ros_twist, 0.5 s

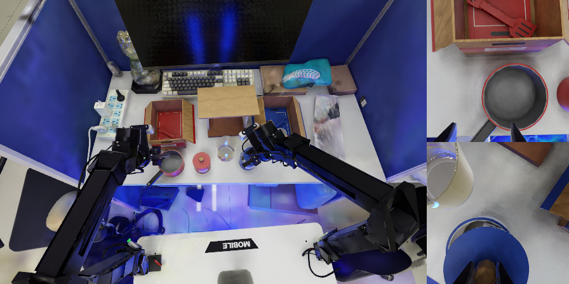R 336 -113 93, 35 21 -91, 51 -86 0, 17. L 337 254 153, 47 -9 -88, -6 -100 7, 40. Camera 36 48 833, 44 -2 -90, -7 -100 -2

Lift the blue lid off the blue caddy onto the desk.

right_twist: {linear: {x: -0.043, y: -0.257, z: -0.026}, angular: {x: 0.00, y: -0.01, z: -0.53}}
right_gripper: {position: 0.001}
left_twist: {linear: {x: -0.088, y: 0.006, z: 0.007}, angular: {x: 0.05, y: -0.20, z: -0.66}}
left_gripper: {position: 0.040}
